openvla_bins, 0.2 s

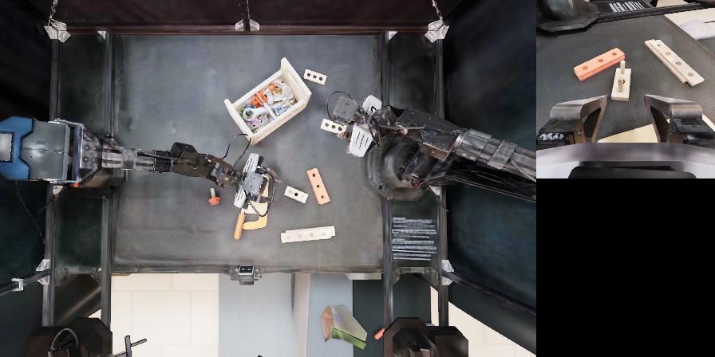R 211 -140 753, -38 -11 92, -36 93 -4, 26. L 23 33 769, 82 30 50, -32 95 -5, 46. Camera 817, 0 -4 -100

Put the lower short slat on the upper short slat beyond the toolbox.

128 109 131 129 125 123 58 112 125 120 128 127 126 193
